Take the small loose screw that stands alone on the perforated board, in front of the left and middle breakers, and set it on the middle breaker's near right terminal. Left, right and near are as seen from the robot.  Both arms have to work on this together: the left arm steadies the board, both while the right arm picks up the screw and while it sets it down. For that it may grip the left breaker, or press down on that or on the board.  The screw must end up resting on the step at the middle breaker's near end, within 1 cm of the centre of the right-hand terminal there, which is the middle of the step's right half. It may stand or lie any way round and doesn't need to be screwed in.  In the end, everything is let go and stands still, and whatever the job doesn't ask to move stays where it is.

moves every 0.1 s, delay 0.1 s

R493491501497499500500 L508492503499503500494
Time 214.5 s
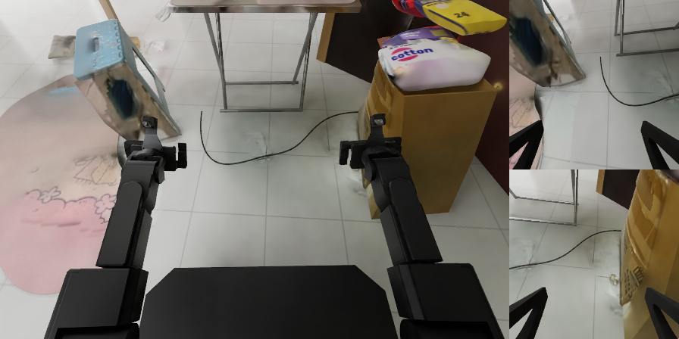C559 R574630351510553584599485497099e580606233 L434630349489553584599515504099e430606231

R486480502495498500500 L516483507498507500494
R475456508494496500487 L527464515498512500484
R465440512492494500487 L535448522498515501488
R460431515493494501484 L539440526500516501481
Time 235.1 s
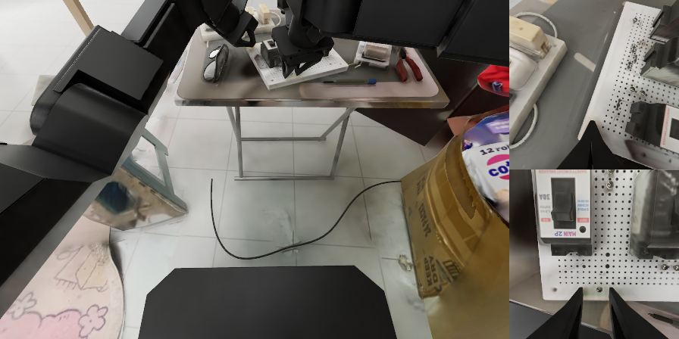C559 R519582361491597523594501533026e586519311 L499582391552576540561500421000e436556305

R503500501 L500509497
R504500501 L500509497
R503500500 L500509497
R503500501 L500509497
R503500501 L500509497
R504500501 L500509497
R504500501 L500509497
R504500501 L500509497
R504500501 L500509497
R504500501 L500509497
R503500500 L500509497
L500509497
L500509497
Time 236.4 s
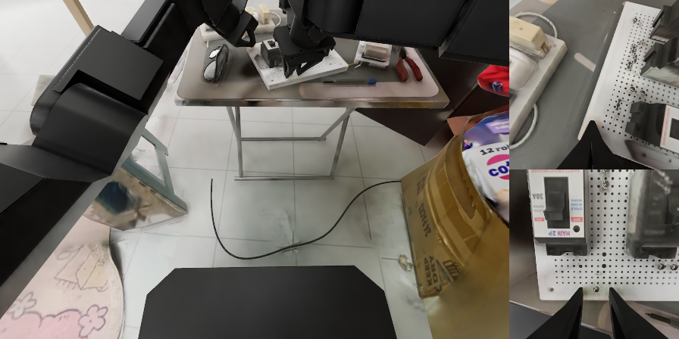C559 R520582362491597523594501533026e586519311 L499582391552576540561500421000e436556305

L500509497
R500500500500500500495 L500509497
R500500500500500500495 L500509497
R500500500500500500492 L500509497
R500499500500500500492 L500509497
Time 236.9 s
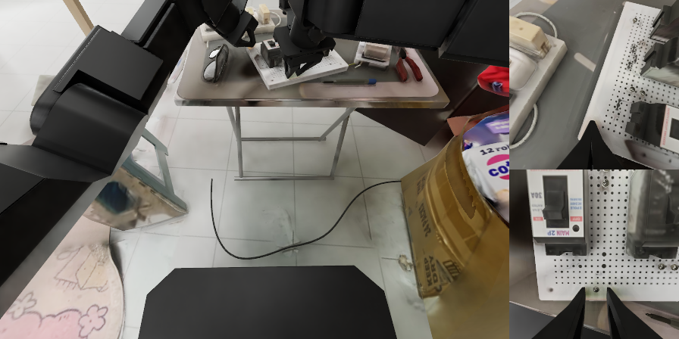C559 R520583362491597523594501533020e586520311 L499582391552576540561500421000e436556305

R500499500500500500492 L500509497
R500499500500500500494 L500509497
R500499500500500500495 L500509497
R500499500500500500495 L500509497
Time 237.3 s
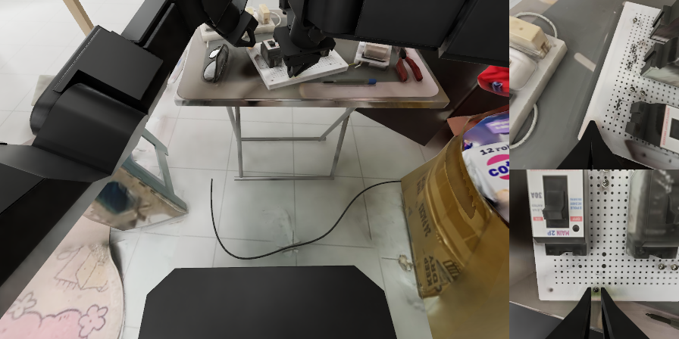C559 R520583362491597523594501533008e586520311 L499582391552576540561500421000e436556305

R500499500500500500495 L500509497
L500509497
L500509497
L500509497
R500493501500500500506 L500509497
R499486501 L500509497
R501475505 L500509497
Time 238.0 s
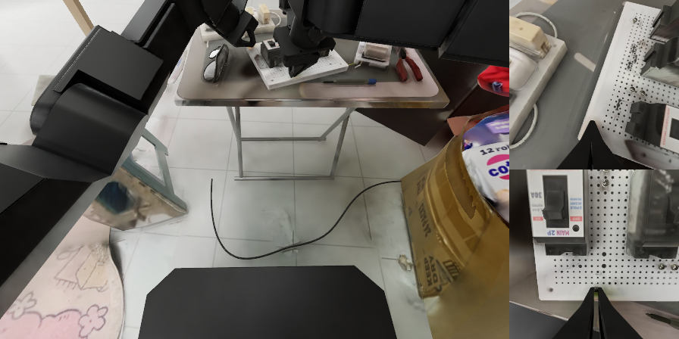C559 R520582361491597523594501533004e586519311 L499582391552576540561500421000e436556305

R502465510 L500509497
R508471519 L500509497
R513482524 L500509497
R514491520500504501500 L500509497
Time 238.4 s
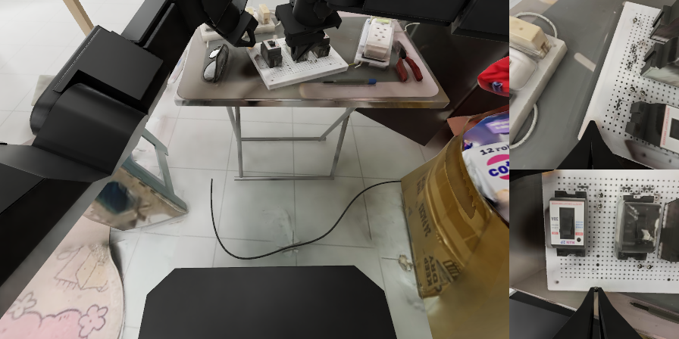C559 R521574365492597524594499535004e587514311 L499582391552576540561500421000e436556305

R513495516500504501500 L500509497
R509496514 L500509497
R509496514 L500509497
R508496512e499492500 L500509497
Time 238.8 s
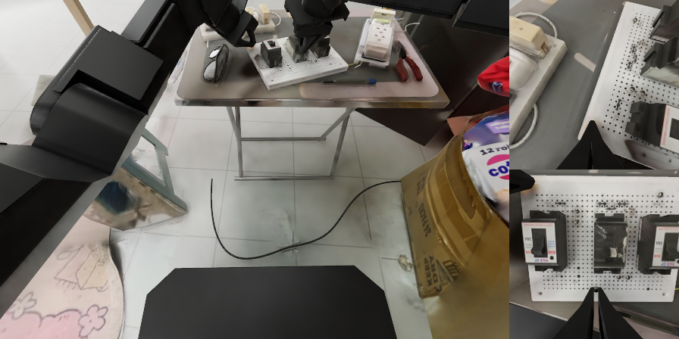C559 R525574371492597524594499533004e587513311 L499582391552576540561500421000e436556305

R505496508e498491500 L500509497
R505496507 L500509497
R504499506 L500509497
R504502505 L500509497
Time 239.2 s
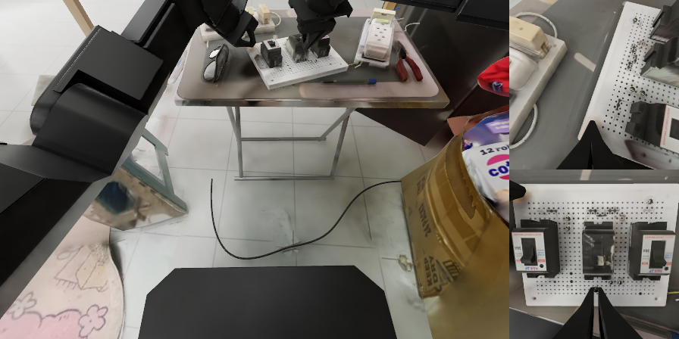C559 R527574373492597524594500533004e587512311 L499582391552576540561500421000e436556305

R504502504 L500509497
R504502503 L500509497
R504504503 L500509497
R503504502 L500509497
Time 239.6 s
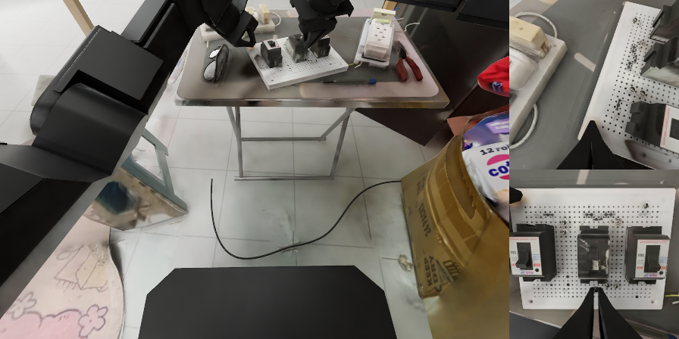C559 R528574374491597525594500533004e587512311 L499582391552576540561500421000e436556305

R503504501 L500509497
R502502500 L500509497
R502501501 L500509497
L500509497
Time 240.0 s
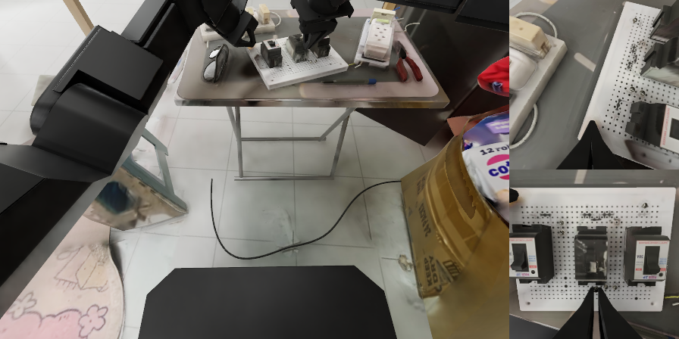C559 R528574375492597525595500532004e587512311 L499582391552576540561500421000e436556305

L500509497
L500509497
L500509497
L500509497
L500509497
L500509497
L500509497
L500509497
R500501499 L500509497
L500509497
R500502500 L500509497
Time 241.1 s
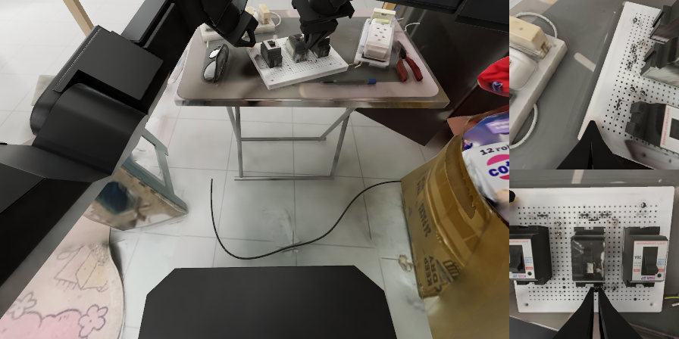C559 R528575375491597524595500532004e587513311 L499582391552576540561500421000e436556305

R500502501 L500509497
R501503501 L500509497
R501503501 L500509497
R500503500 L500509497
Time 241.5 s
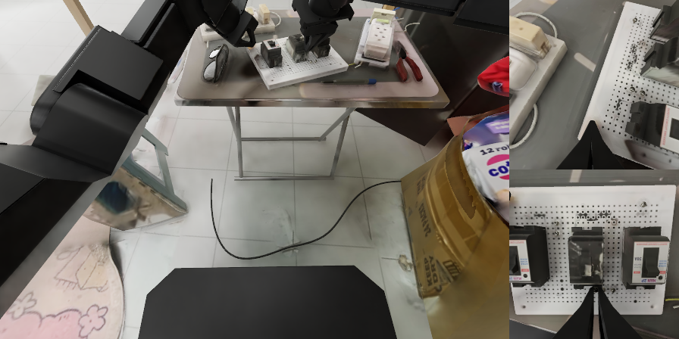C559 R529576375491597524595501532004e587513311 L499582391552576540561500421000e436556305

L500509497
L500509497
L500509497
L500509497
L500509497
L500509497
L500509497
L500509497
L500509497
L500509497
L500509497
L500509497
L500509497
L500509497
R499500500500499500522 L500509497
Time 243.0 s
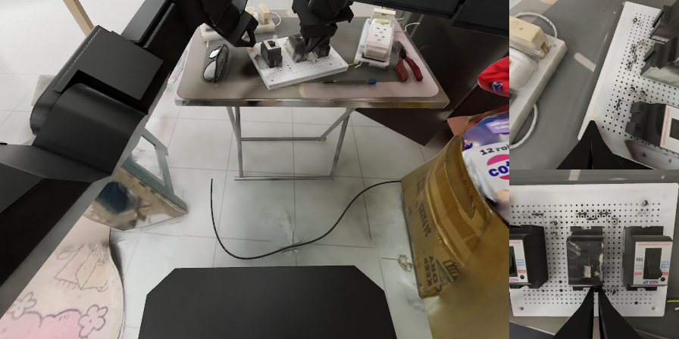C559 R529577375491597524595501532004e587514311 L499582391552576540561500421000e436556305

R500500500500499500522 L500509497
R500500501500500500515 L500509497
L500509497
L500509497
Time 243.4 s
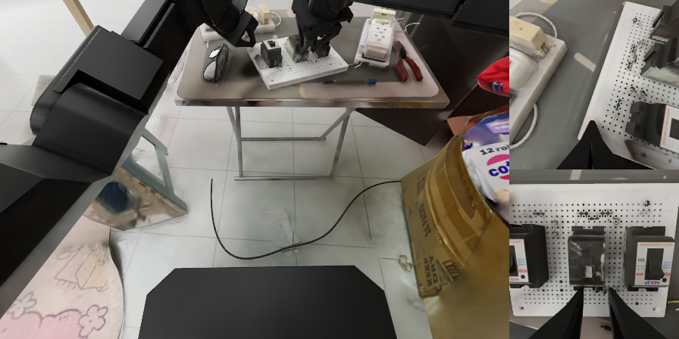C559 R529577375491597524595501532025e587514311 L499582391552576540561500421000e436556305

L500509497
L500509497
R501497498 L499498500
R502494496 L499487502
R502490493 L499488503
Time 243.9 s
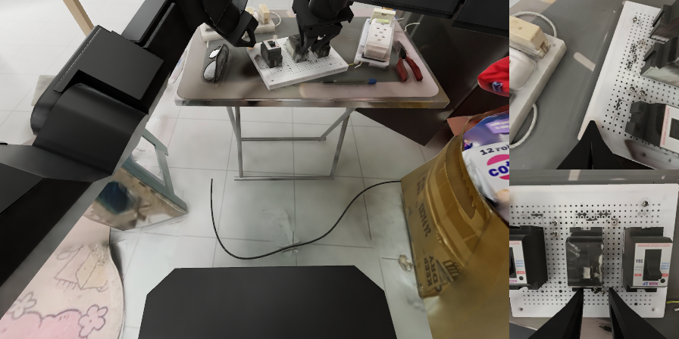C559 R529577375491597524595501532025e587514311 L499582391551577539561500421000e436556305

R504485490 L498488505
R504480488 L498488506
R503475487 L498488506
R503474486 L498488506
